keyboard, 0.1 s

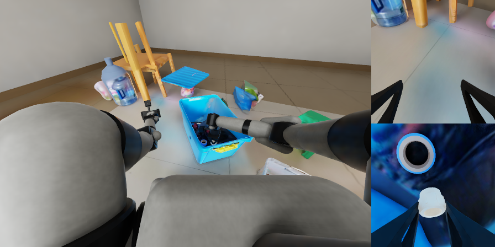R 195 609 425, 13 99 -5, 44 -1 90, 39. L -283 545 657, -24 47 85, 96 0 27, 89. Base. Camera 751, -1 71 70, 100 1 0

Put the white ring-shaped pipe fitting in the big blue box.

R> a1 f2 s1 x39
